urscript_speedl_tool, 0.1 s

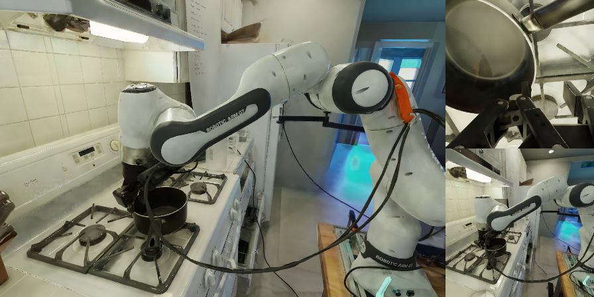R -234 372 537, -17 97 17, -41 9 -91, 37. Camera 520, 1 33 94, 100 -4 0

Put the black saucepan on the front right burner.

speedl(in_tool([0.003, -0.002, -0.002, 0.00, 0.00, 0.00]), a=5)
rq_move(143)
